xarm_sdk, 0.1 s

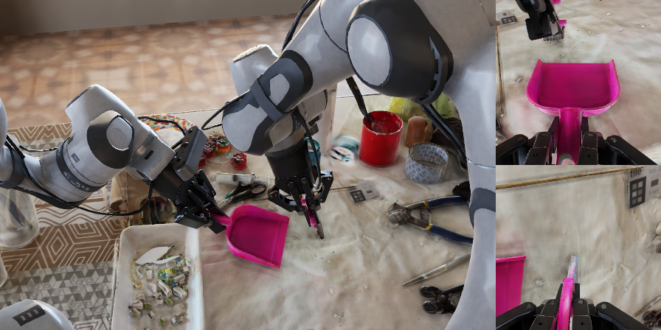R 485 -189 47, -25 -32 -91, -12 -92 36, 11. L 510 -9 42, -24 -63 -74, -94 35 1, 27. Camera -349 82 887, 76 -13 -63, -17 -99 0
right.set_servo_cartesian([485.3, -189.2, 47.1, 158.4, 11.2, -12.0])
right.set_gripper_position(106)
left.set_servo_cartesian([510.1, -8.9, 41.5, 179.6, -42.4, -110.0])
left.set_gripper_position(264)

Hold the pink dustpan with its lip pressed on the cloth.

right.set_servo_cartesian([478.7, -169.7, 45.3, 159.1, 12.9, -12.8])
right.set_gripper_position(3)
left.set_servo_cartesian([510.1, -8.7, 41.5, 179.6, -42.3, -110.0])
left.set_gripper_position(3)
